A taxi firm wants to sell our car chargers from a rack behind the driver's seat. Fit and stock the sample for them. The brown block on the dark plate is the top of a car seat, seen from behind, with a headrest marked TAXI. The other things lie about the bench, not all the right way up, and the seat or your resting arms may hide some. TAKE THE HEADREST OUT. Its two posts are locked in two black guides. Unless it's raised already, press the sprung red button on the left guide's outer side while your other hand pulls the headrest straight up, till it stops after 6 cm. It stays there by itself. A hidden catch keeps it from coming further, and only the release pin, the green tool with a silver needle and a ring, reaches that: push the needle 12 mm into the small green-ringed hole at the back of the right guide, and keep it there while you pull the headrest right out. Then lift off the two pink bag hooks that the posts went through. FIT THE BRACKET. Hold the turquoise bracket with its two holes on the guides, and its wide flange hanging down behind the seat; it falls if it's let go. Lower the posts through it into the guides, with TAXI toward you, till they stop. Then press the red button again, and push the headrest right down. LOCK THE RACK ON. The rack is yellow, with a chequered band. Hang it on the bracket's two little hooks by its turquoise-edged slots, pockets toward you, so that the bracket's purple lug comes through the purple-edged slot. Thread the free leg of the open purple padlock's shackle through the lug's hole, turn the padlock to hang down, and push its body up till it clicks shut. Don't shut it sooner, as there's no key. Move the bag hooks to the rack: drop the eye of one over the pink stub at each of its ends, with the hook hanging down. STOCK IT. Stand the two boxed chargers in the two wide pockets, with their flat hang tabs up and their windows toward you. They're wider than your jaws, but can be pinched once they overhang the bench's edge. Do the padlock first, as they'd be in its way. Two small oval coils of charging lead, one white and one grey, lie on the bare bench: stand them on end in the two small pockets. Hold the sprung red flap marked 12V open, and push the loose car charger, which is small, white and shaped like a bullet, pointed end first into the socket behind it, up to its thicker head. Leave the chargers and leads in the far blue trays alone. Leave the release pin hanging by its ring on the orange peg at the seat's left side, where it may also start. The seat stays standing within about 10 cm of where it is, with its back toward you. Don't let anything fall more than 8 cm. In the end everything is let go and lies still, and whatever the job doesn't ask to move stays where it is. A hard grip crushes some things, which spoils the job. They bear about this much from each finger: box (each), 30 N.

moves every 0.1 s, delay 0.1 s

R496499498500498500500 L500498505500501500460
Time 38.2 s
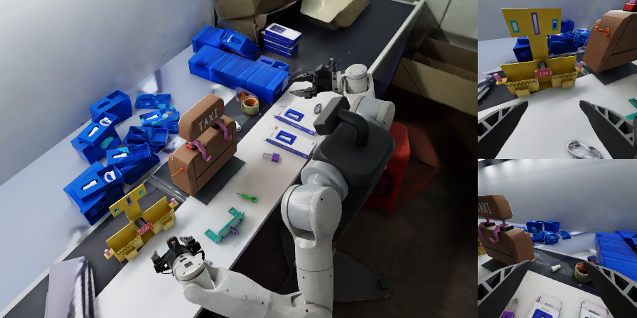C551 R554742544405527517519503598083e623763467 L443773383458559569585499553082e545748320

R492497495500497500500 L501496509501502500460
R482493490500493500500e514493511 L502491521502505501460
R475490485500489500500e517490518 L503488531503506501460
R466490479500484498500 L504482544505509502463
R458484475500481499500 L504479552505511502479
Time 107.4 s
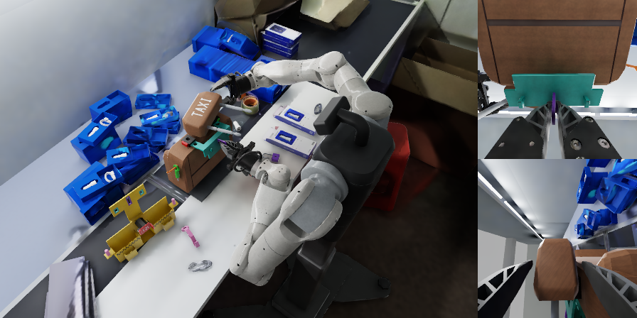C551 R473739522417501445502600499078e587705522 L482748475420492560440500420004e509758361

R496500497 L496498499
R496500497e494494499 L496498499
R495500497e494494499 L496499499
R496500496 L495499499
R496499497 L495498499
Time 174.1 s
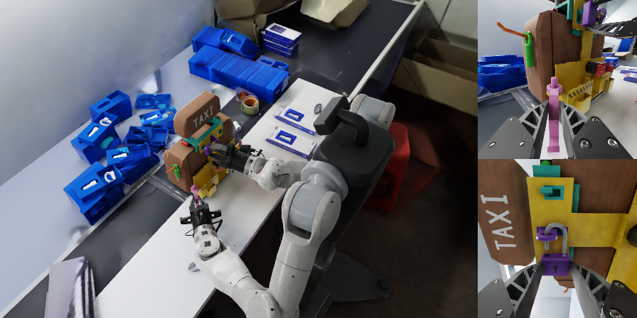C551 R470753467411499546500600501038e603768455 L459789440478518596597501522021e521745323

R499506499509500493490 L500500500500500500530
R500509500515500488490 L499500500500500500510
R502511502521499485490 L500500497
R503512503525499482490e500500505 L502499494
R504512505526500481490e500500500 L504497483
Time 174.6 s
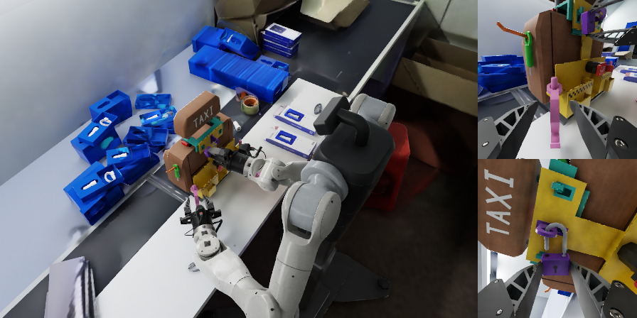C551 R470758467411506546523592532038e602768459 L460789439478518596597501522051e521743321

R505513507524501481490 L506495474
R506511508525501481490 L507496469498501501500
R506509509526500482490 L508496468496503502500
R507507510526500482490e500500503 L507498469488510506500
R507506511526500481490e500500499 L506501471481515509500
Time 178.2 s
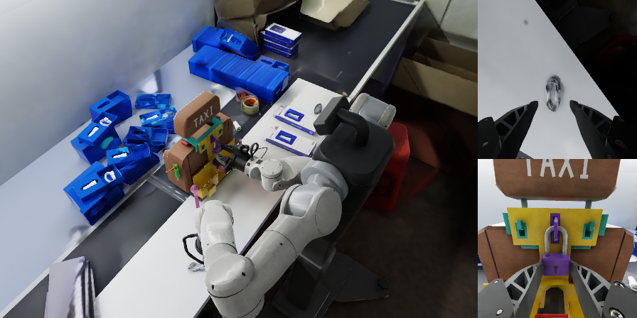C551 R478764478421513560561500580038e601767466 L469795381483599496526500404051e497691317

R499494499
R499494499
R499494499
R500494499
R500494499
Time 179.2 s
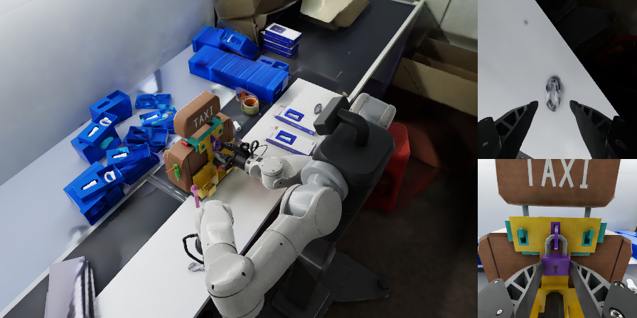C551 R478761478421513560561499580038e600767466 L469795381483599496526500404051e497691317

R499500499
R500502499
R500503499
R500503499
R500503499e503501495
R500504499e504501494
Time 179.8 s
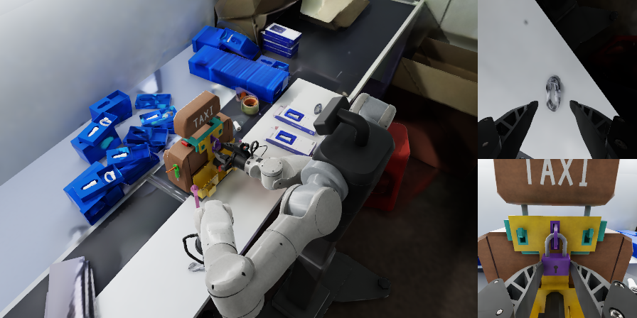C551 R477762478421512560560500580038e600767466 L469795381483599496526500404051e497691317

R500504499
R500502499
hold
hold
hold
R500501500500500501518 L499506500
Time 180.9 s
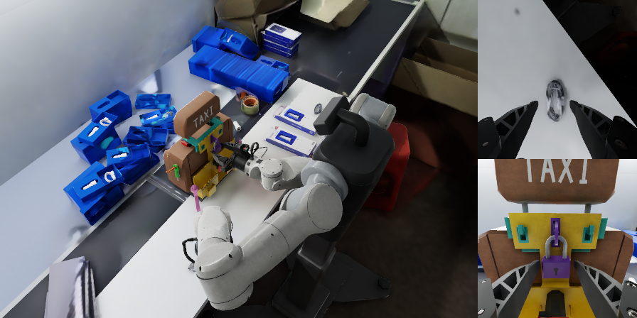C551 R478763477421512560561501580054e602767464 L467805381483599496523500403051e491689325

R513498490 L498511498
R520497485 L499506499
R520497486500498500500 L499502500
R518497489500496500500
R517496502500490501500e533493516
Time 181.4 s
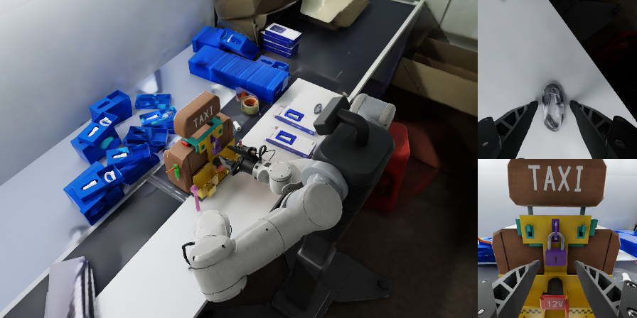C551 R486762472420512558559500581054e611765468 L467808381483599496523500403051e488689328

R516495512500483501500e543485533
R518493530500478501500
R517491537501474501500
R517489543502475500500
R516491543501475498500e535440550
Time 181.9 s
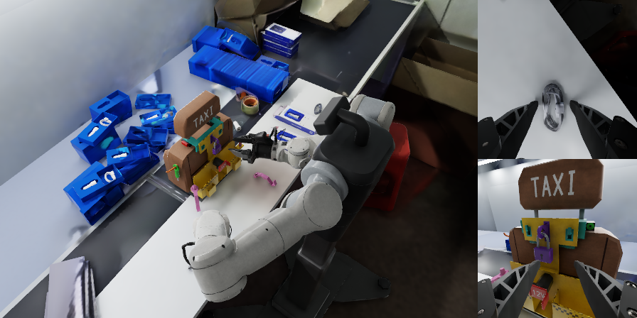C551 R494760483402512518519503598054e630749490 L467808381483599496523500403051e488689328

R514493544501476497500e524445537
R513496546501479495500
R513498546501481493500
R512498545501482492500
R513501545500485487500
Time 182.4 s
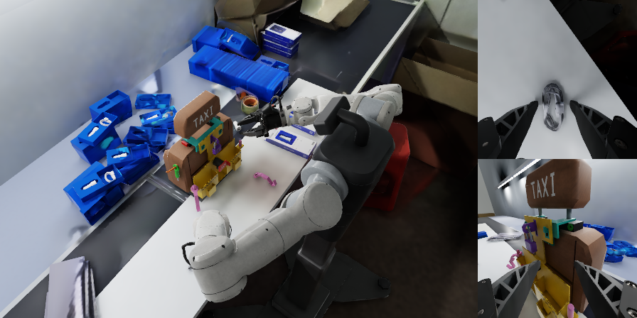C551 R501759502406523475476505597054e637726507 L467808381483599496523500403051e488689328

R514503545499487483500e484496512
R513505536498492479500e483500509
R511506529498499477500
R511509513497504475500
R511513505497508472500
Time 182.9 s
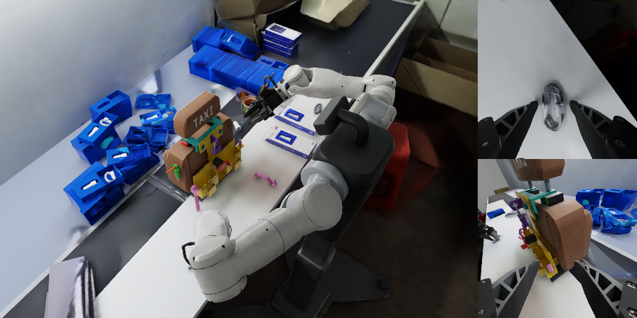C551 R510765517427557464473524593054e630722513 L467808381483599496523500403051e488689328

R510512493497510475500
R506510487497511479500
R506510483497510482500
R505509483498509484500e490462517
R508510486499509485500
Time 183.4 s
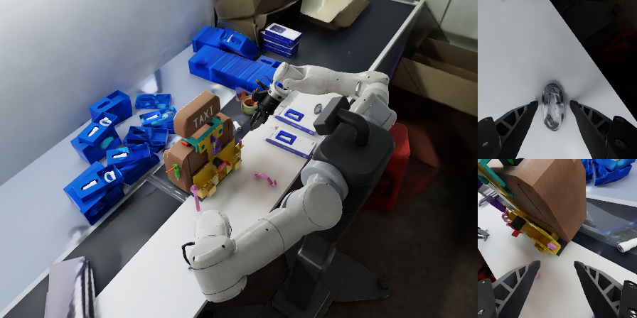C551 R514772511448581471504536593054e624719517 L467808381483599496523500403051e488689328

R507509486500508486500
R506509483500508487500
R505508482500509488500
R506510475500510488500
R508513471500511487500
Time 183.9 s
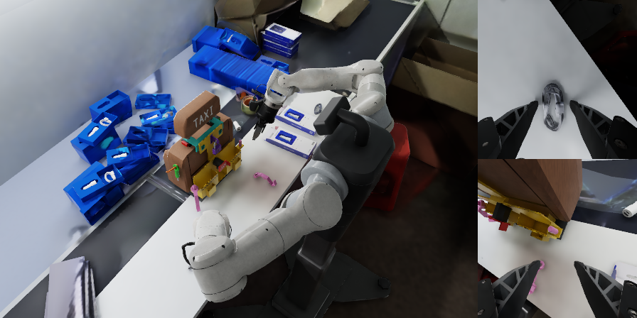C551 R518778502465591479531533589054e616713521 L467808381483599496523500403051e488689328

R511516461503512486500
R513518455507513486500
R514516452509509489500
R514515455511506492500e470531492
R512512463510503495500e474531489
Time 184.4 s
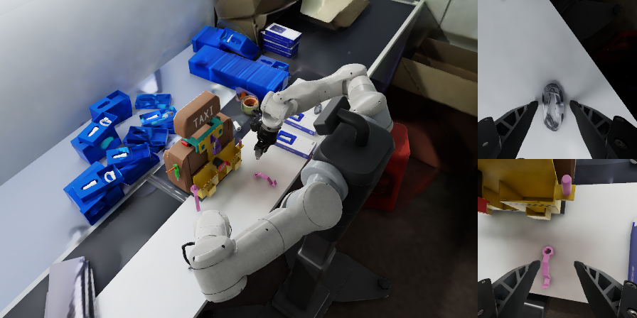C551 R525787483483599499555510583054e604718521 L467808381483599496523500403051e488689328

R510510467507501496500
R507506481506501497500
R504504487504500499500
R501501497
hold
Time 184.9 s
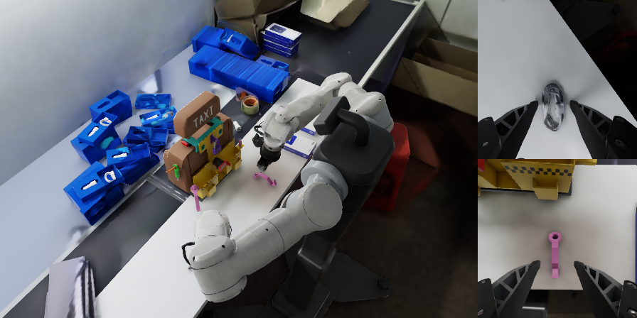C551 R528790473487599508556500583054e595725518 L467808381483599496523500403051e488689328

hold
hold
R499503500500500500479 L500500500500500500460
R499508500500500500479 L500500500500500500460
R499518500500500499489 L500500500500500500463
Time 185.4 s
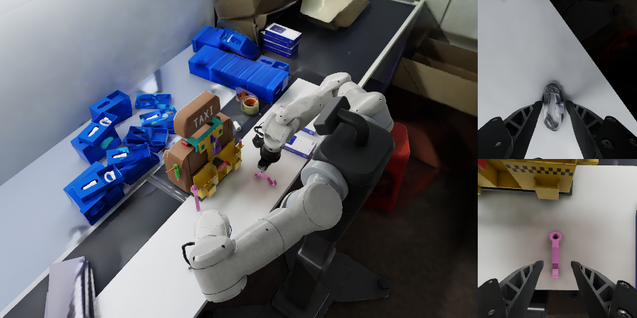C551 R527791473487599509557500582035e595726518 L467808381483599496523500403029e488689328

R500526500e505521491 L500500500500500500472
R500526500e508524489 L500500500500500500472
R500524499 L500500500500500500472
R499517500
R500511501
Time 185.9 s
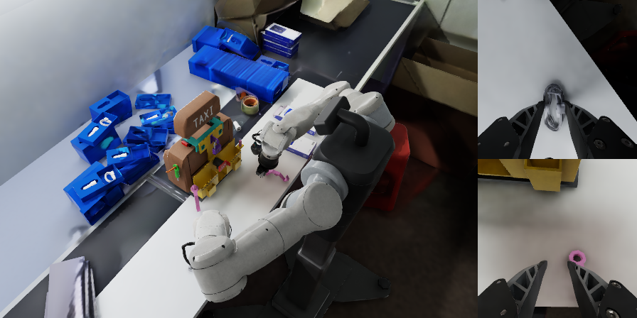C551 R526802474487599509556500583034e596733514 L467808381483599496523500403029e488689328

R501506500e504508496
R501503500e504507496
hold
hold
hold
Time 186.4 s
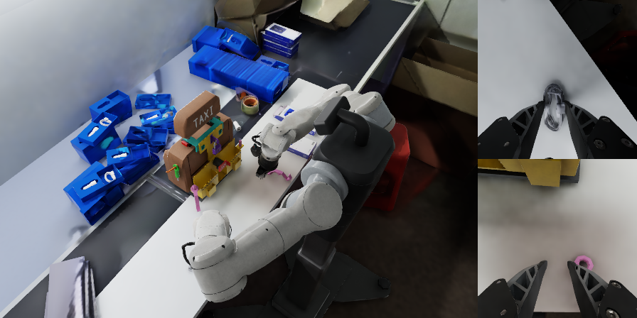C551 R526803474488599508556500583034e597734513 L467808381483599496523500403029e488689328

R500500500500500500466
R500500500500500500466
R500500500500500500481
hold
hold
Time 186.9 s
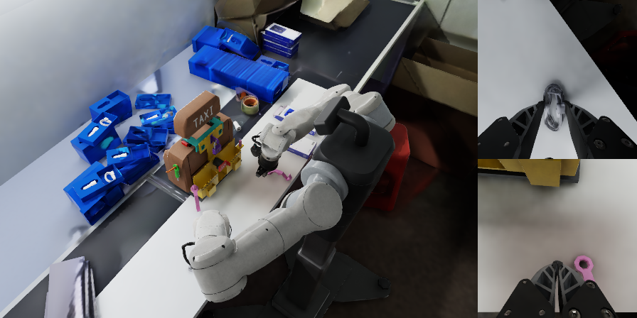C551 R526803474488599508556500583000e597734514 L467808381483599496523500403029e489689326

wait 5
R500494499500500500534 L500494500
R501488499500500500534 L500488500
R501479498499500501523 L500478501
R503473498500500501505 L500471501501500500490
R503477500 L499474501504499499490
R503484502500498501500 L499480499506498499490
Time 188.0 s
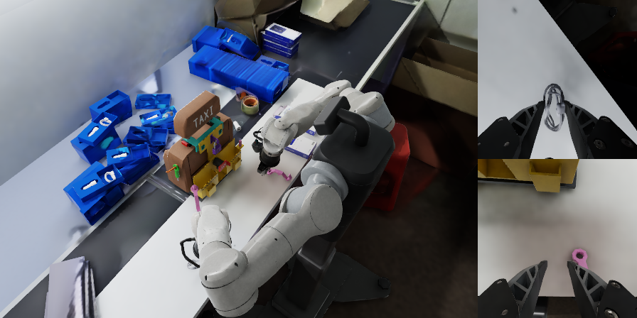C551 R527794473487599508556501583033e599729516 L467798379484599496524500403029e496686320

R511490505498495502500 L499482499510496497490
R518492508497493503500 L494479490511494497490
R528494511499492501500 L496480486517491494490
R532494512501491500500e540489501 L497478484522488491490
R527496509502494498500e530495498 L495478482524486490490
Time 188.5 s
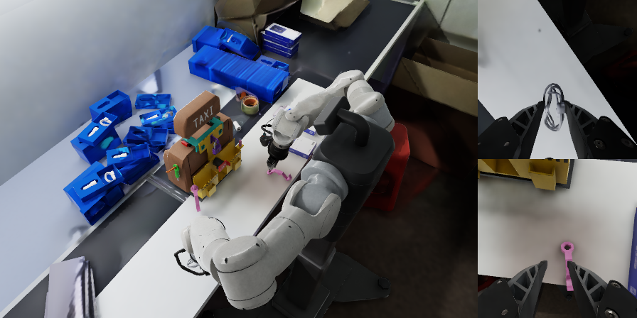C551 R538790477484599505544503590033e608722519 L467788377496597524537524410029e504670318

R520498504502497498500 L496480484525485489490
R511499501 L497483486525484489490
R505499501 L496484489525484489490
R502500500 L498486493524485488490
L499487495524484488490
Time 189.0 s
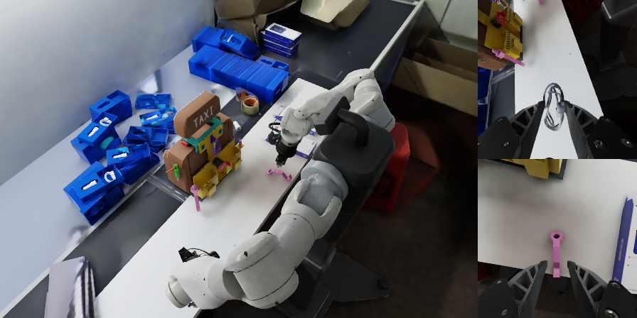C551 R543789478486599506542500591033e615721519 L468779373503574567567548443029e510666316

L500487499524484488490
L502489501523484487490
L502491504520486489490
L503493504517488490490
L502492509516489491490
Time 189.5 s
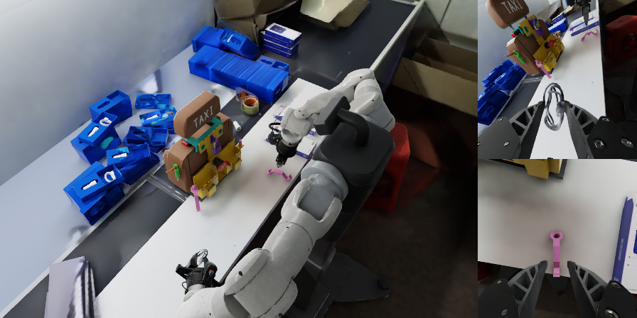C551 R543789478486599506542501591033e616721519 L469774373495544589587546482029e512677311

L502490513518488491490e531535477
L504490520520486489490
L505489523522485488490
L510490531523484486490e514527493
L510490536523482485490
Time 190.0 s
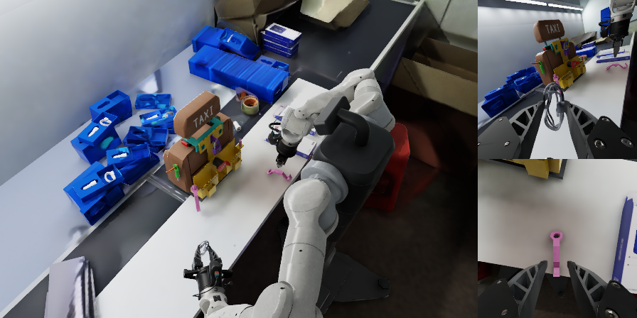C551 R543789478486599506542501591033e616721519 L471769383475513596595525521029e522692303

L512493542520483486490
L512495546517484487490
L511496544513487489490
L509497539510490491490e487526507
L508499538508491493490e505536503
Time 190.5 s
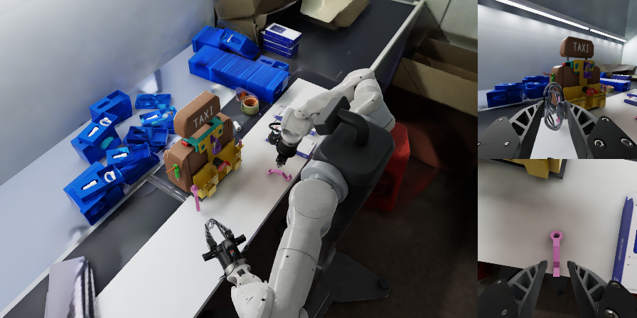C551 R543789478486599506542501591033e616721519 L477768404450496587587495549029e521707305

L506498540507490494490
L505500551505488494490
L504502560503487494490
L501503564500487495490e555583540
L498506564496487496490e547577555
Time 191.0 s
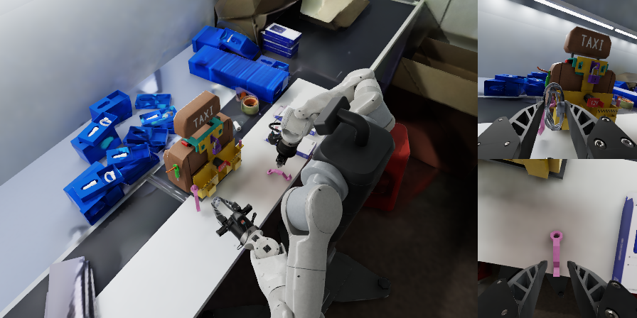C551 R543789478486599506542501591033e616721519 L479771430433500574573485567029e536736313

L493509555492489497490
L490511547489492498490
L489510535489494500490
L490509527490496500490
L493507517493497500490e504513526
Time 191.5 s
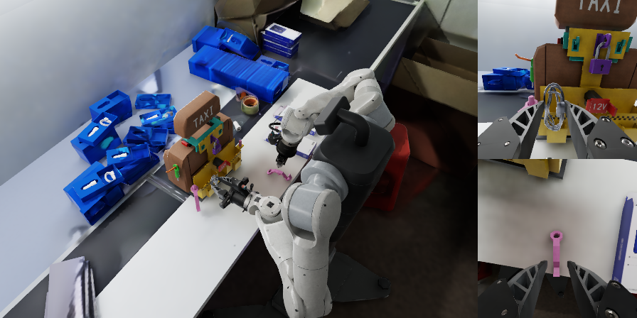C551 R543789478486599506542501591033e616721519 L475777452423515562562498578029e547760336

L496503511497498500490e506508517
L498502505
L498499501
hold
hold
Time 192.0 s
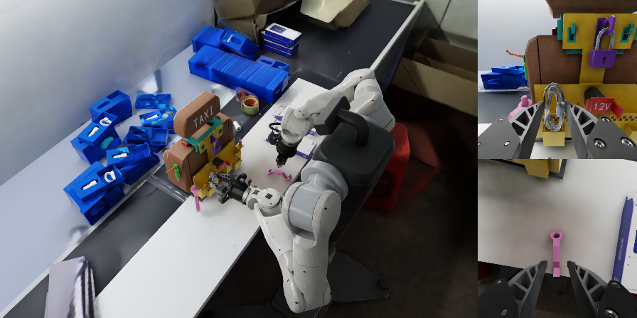C551 R543789478486599506542501591033e616721519 L474778455422517560561500579029e547763342

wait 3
L498499501
L496500502500500501490
L495501503501500502490
L496502503
L497502503
L497502503501500501490
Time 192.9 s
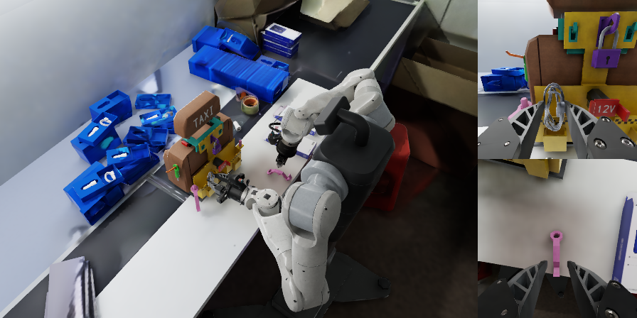C551 R543789478486599506542501591033e616721519 L472779456421515560561500580029e547763343

L497503502
L497504502500500501490
L498502502
L499503501
L500505501
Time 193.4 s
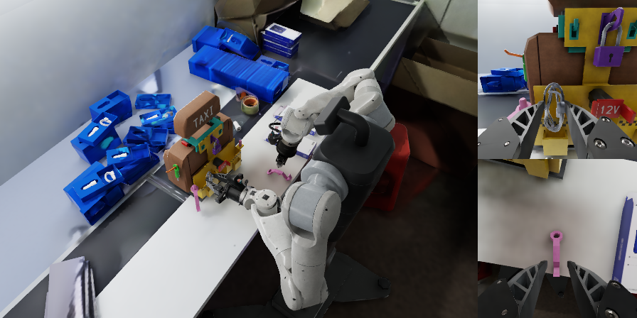C551 R543789478486599506542501591033e616721519 L471780456421513560560500580029e546764344

L500506501
L500505501
L501506501
L501508501
L501507501
